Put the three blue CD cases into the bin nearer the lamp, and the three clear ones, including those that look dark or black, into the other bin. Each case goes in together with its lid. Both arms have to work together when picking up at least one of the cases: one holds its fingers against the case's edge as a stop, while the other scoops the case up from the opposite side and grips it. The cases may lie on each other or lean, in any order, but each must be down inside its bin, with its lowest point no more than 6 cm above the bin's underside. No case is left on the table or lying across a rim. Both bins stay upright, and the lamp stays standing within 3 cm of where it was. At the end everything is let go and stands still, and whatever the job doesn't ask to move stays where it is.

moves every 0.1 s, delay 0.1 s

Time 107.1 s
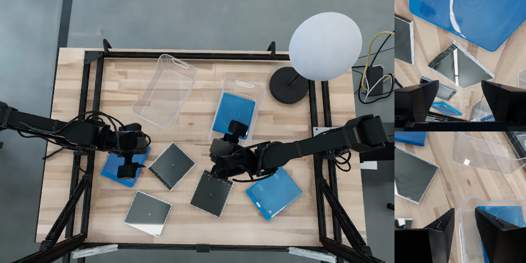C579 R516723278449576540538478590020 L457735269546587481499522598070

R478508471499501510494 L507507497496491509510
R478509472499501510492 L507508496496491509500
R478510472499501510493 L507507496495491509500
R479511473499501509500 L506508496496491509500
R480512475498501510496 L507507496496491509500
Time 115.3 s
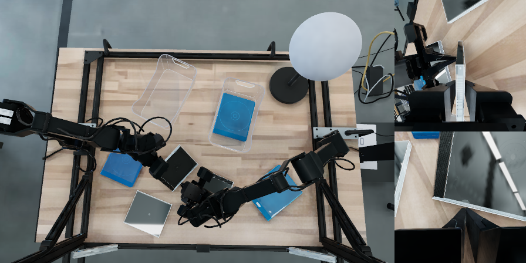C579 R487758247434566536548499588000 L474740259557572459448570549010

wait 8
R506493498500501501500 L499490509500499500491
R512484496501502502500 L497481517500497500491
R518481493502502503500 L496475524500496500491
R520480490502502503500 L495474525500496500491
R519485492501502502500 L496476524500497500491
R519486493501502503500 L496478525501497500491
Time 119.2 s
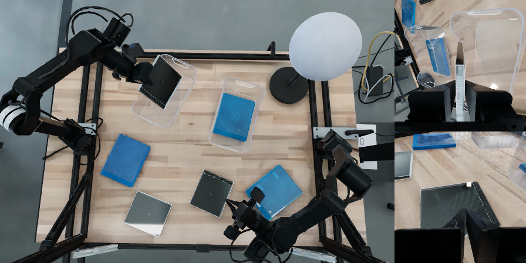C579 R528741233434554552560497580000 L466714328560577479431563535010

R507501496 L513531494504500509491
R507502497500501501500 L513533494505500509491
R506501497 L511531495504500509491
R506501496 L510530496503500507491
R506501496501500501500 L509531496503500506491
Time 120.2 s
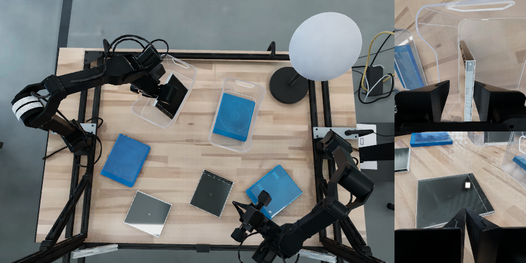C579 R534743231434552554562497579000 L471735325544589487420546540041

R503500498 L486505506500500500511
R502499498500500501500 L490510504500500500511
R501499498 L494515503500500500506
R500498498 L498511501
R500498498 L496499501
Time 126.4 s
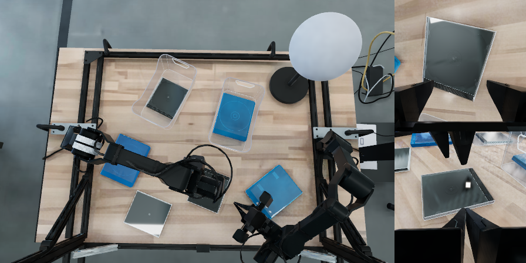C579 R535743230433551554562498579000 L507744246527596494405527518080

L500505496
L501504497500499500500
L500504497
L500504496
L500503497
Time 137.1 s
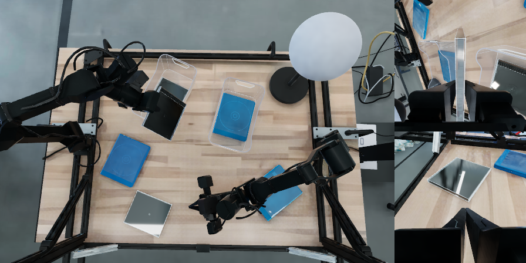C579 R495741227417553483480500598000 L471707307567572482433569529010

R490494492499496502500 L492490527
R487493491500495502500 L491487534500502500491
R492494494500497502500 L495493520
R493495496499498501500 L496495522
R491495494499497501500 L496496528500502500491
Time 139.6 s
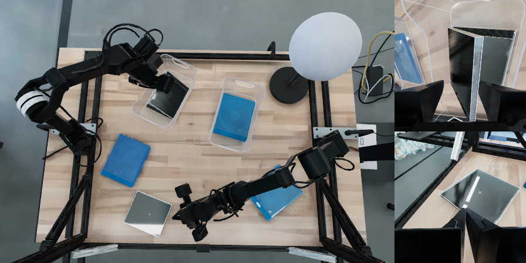C579 R480744218419550468463499593000 L471735333546588488421547540051

R498495499 L495516501
R499496498 L495502502
R500496499 L494493502
R499496500 L495490502
R499498501 L496492502
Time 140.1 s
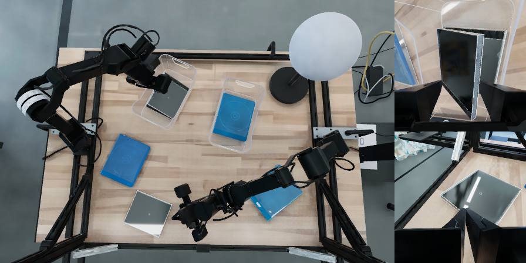C579 R480743217419549467462500593000 L469736334546588488421546540055

L496493501
L497494500
L497494501
L498495501
L498495501
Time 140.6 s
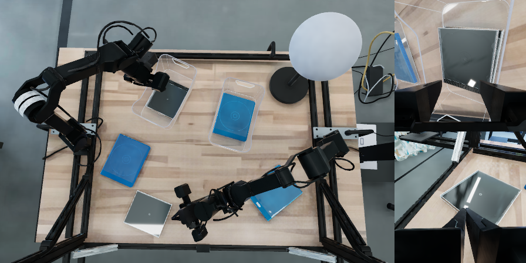C579 R480743218419549467462500593000 L467733335546588488421546540055

L498496500
L498498500
hold
hold
hold
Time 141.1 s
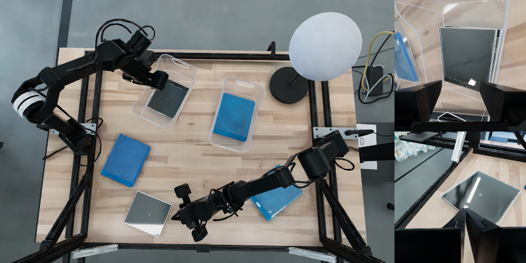C579 R480743218419549467462500593000 L467732335546588488421546540055

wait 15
L494480504
L486460507
L488467493500498501506
L494486478500497502506
L497498467499497502508
L496497464499497502505
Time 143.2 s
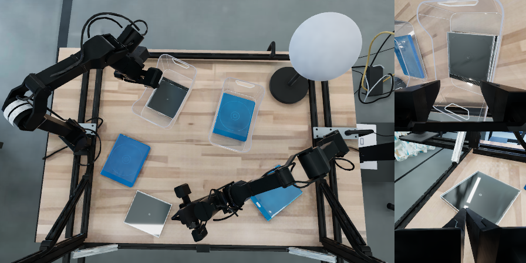C579 R480743218419549467462500593000 L463721329545589489419545538062

L496497469499498502500
L496499469499498503506
L496500466500498503506
L496500464500497502500
L496501464499497502506
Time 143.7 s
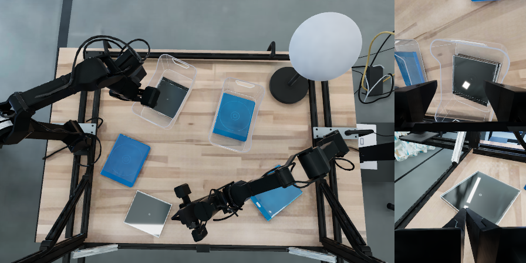C579 R480743218419549467462500593000 L460720312541591490416542535069

L495503464499497503506
L495503464499497503500
L496504465500497503506
L496504465500497502505
L496504464499497502500
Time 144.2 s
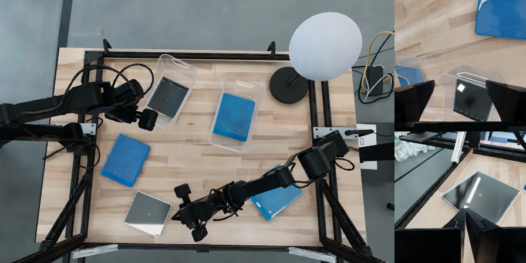C579 R480743218419549467462500593000 L458721294538592491413539531079

L495505465499497502500
L495507464500497502500
L495508465500497503500
L496508466500497503500
L496509465499498502500
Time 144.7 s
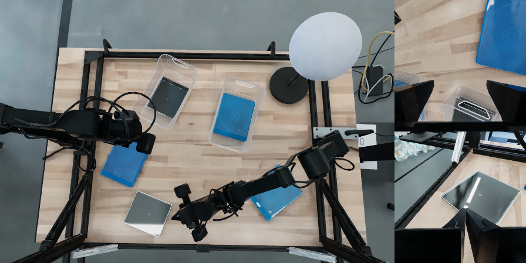C579 R480743218419549467462500593000 L455724276535594493410535526079

L496510465499498502500
L496511466500497503500
L496512466500496503500
L496511466500497502500
L496513467500497502500
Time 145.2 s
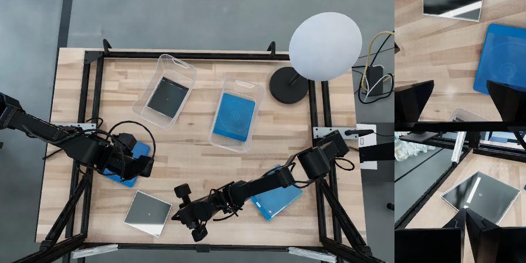C579 R480743218419549467462500593000 L452730257531595494408531522079

L496514466500497502500
L497514467499497502500
L497516468499497502500
L497517470500497502500
L497516473
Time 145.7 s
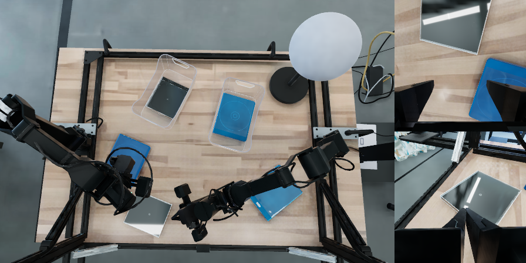C579 R480743218419549467462500593000 L450737243528596495406528518079

L498511481499499501500
L499511487500499501500
L499511489
L499511489500499501500
L499509492
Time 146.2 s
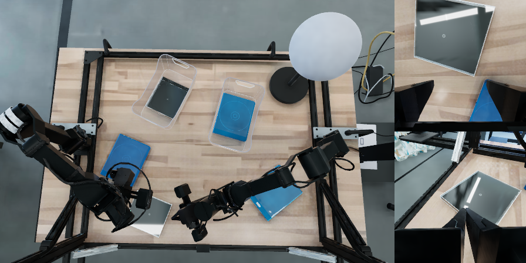C579 R480743218419549467462500593000 L449743236526596496405527516079

L499507493
L499506495500499500500
L499505496
L500505497
L500505497
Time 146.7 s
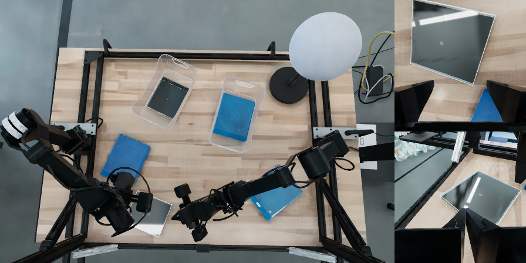C579 R480743218419549467462500593000 L448746233526596496405527515079

L499505497
L499504497500499501500
L499503498
hold
hold
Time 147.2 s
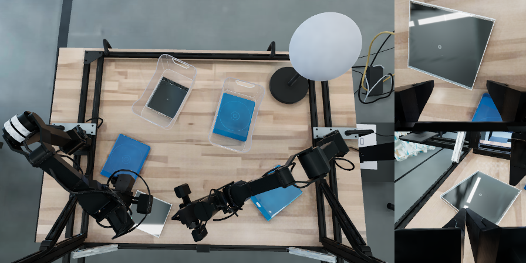C579 R480743218419549467462500593000 L448747232526597496405526515079

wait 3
R498516500501500497500 L501506500
R497531501502500495500 L502512500
R497531501502500495500 L502512499
R496523501503500495500 L504510498
R494518501503500494500 L506510497
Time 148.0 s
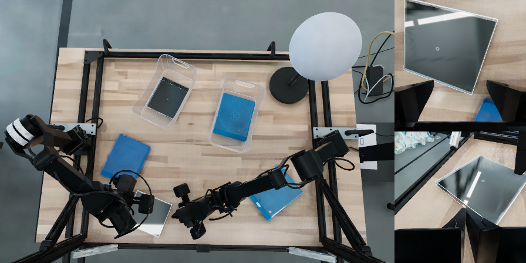C579 R479753218423555468462500593000 L449751232525597496404526514079

R496514502502500496500 L512507496
R498510502 L516503494
R499505500 L510503497
R500505500 L501506500
R499502500 L501504500
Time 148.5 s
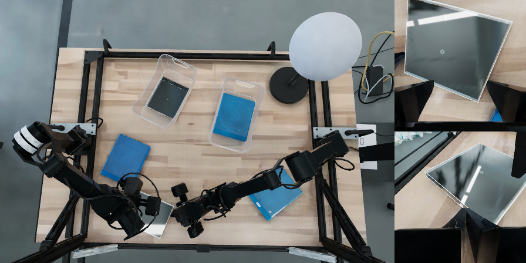C579 R478758218425558470462499593000 L453754230525597496404526514079

L505501498
L508497496
L508495497
R500502502 L510492498492500499500
R500501502 L510491498486499500500
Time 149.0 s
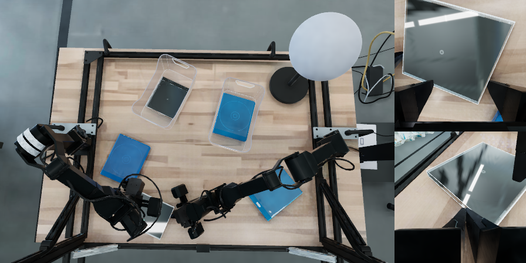C579 R478758217425558468461500592000 L455754229523597494404524514081

L509489500483497500500
R499501503 L508486500482496500500
R498501504 L507488501481497500500
R497499505 L507489500481498500500
R498500505 L507490498481502501500
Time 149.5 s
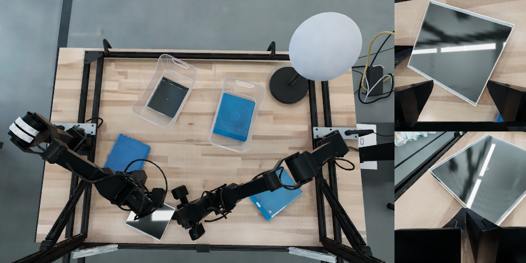C579 R479758216426558467459500591000 L456750230517592464402520503081

R498500504 L507491498481504502500
R498501505 L507491496484508501500
R497501506 L506491495487512500500
R497501506 L505490494492515499500
R497500506 L505489494496516497500
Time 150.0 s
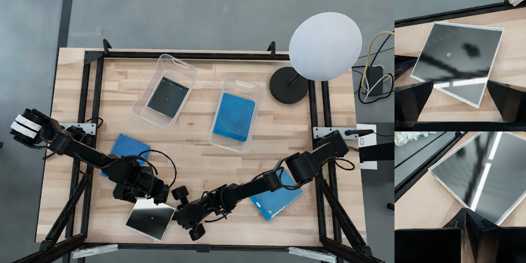C579 R479758216426558467459501591000 L457746228504582442403516516081

R497500506 L503489494502515494500
R497501506 L502490494505515491500
R497500506 L502489495506511487500
R497500506 L501488497506508484500
R497500505 L501487498505502481500
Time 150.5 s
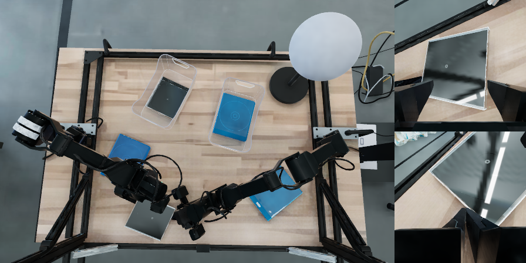C579 R479758216426558467459500591000 L456742226505585447411528535081

R498500505 L502485499503499479500
R498500505 L503485500501496478500
R498501505 L505486500500495479500
R501500498 L502492500500497487500
R502501497 L502494500500497489494
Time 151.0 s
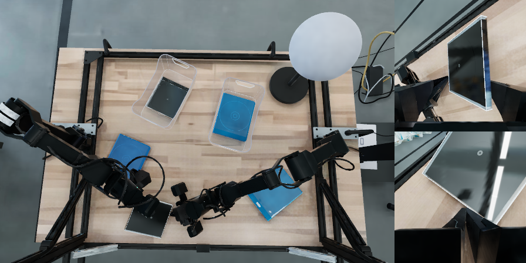C579 R478758219424558470462499593000 L457736226537578449424557533080

L502493499500496487494
L502494500500496489500
L502498500502495492477
L502501499504494492477
L503503499506492492462
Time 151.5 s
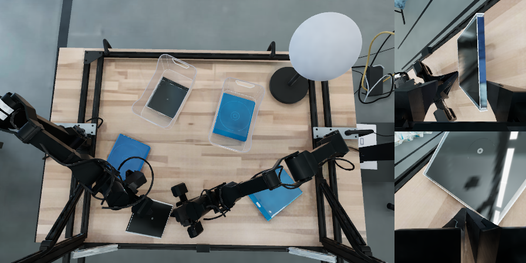C579 R478758219424558470462499593000 L458734225552572454432568530054

L502504500507491494474
L500504501504494497460
L499503501501497499470
L499502501500500500483
L499501500500500500491
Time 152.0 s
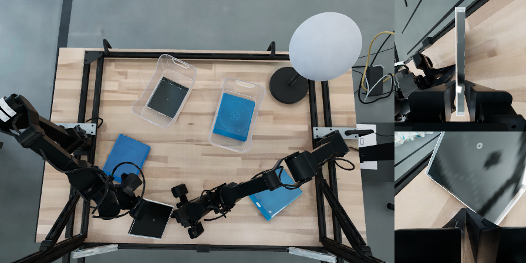C579 R478758218425558469461500592000 L458736225559572463434569528010

L500500500500500500491
L500500500500500500491
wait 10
L498490507500495500491
R499500500 L496479513500489501491
L494475521499486502491
R500500498 L493475525499486502491
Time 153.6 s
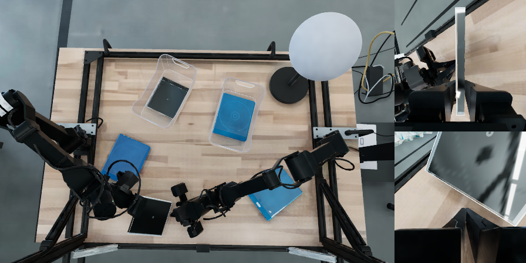C579 R478758219424558469462499593000 L457729231563572471429568518010

R501501498 L494480525499488501491
R501497499 L495480525499489501491
R502496499 L494481529499488502491
R503495500 L494480531499487502491
R502492501 L495481532499488501491
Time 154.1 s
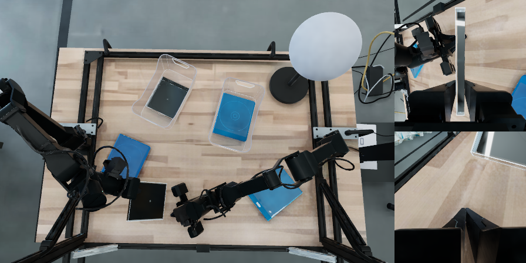C579 R478758219425559470462499592000 L455720244565574483426567504010

R502492501 L496481533500488501491
R502493501 L496482533500488502491
R501493501 L497483533499487501491
R501492501 L498485534499488501491
R501491501 L498485534499488501491
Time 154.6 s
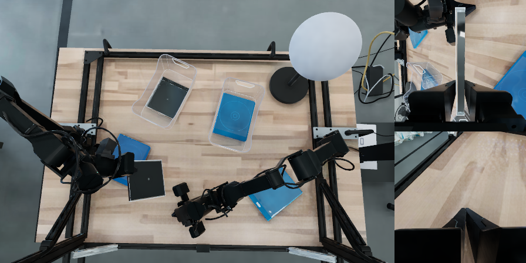C579 R480755219425559469462499592000 L454711260566575496425565487010

R502491501 L498485535499488502491
R502491501 L499486535499488502491
R502491501 L500486535499488501491
R502491501 L501487535500488501491
R501490502 L502488536500488501491
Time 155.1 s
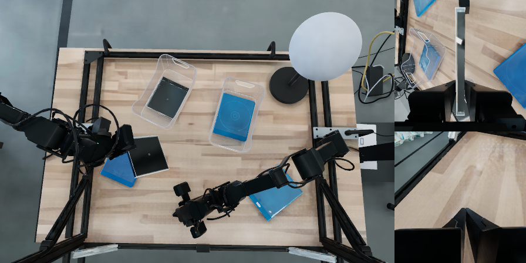C579 R481752220425559469462499592000 L454705278563577509428563470010

R501491501 L502489536499488501491
R501491501 L503490536499488501491
R502492501 L504491536499488501491
R502493501 L504492537499487502491
R501493501 L505493536499487502491
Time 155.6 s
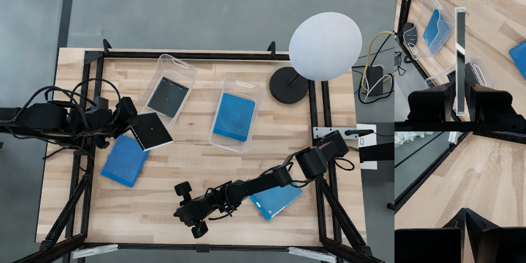C579 R482749220425559469462499592000 L457700297558578522435561454010

R501493501 L507493536500488501491
R501494502 L507495537500488501491
R502495501 L508496537499488501491
R501495501 L509497536499488501491
R501494500 L509497536499488501491
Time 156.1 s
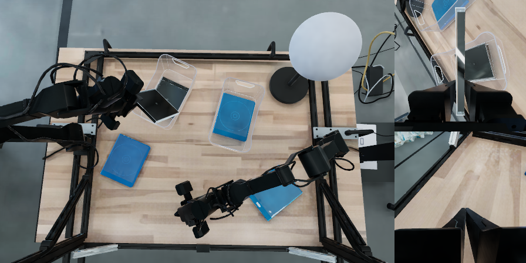C579 R483747220425559470462499592000 L461698315550580533445559440010

R501496501 L511499535499488501491
R501495500 L512502536499488502491
R502496500 L512503535500488501491
R501495501 L512509533500488501491
R501495501 L513514531499489501491
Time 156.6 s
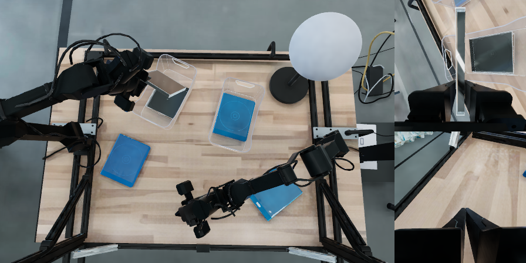C579 R483746221425559470462499592000 L467700332541581541457557430010

R500495501 L511514525499492501491
R501497500 L510519521495496502491
R501497500 L510526519491499504491
R501496500 L507523515492500504491
R500496501 L508523514492500504491
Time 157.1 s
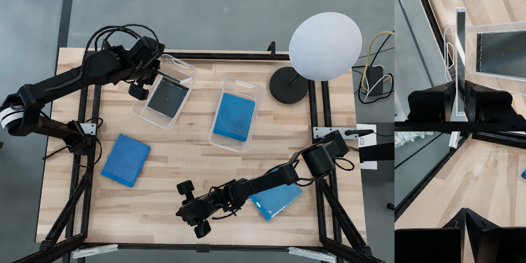C579 R484744221425559470462499592000 L473711343532588536460547421010

R500496501 L507527516490500505491
R500495501 L505522513491500504491
R500496500 L505519510493500503491
R500497501 L505522509494501503491
R500496500 L505515509496501502517
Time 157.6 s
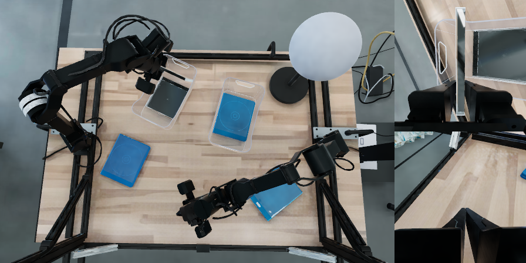C579 R484744221425559470462499592000 L475722349526593525457534416010

R500496501 L505503509499500500517
R500497500 L498504493500500500528
R500497501 L489512477500500500516
R499497501 L490511479500500500509
R500497500 L491513481500500500511
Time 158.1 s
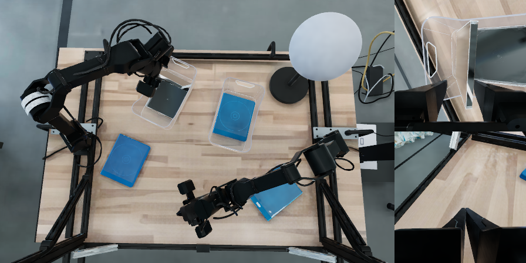C579 R485743221425559469462499592000 L473726344526594523457533416040

R500497500 L489518478500500500510
L492516481499500500506
L496519488500500500506
L497524493500500500506
L496527492
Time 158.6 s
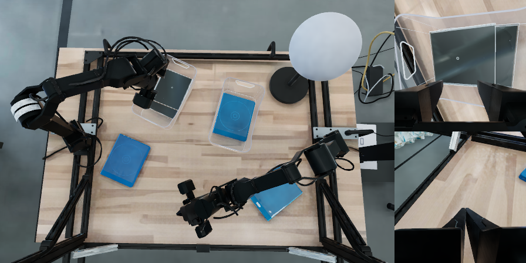C579 R485743221425558469462499593000 L469735337527594523456533416054

L497522495
L499512497
L499499497
L499491496
L498489496
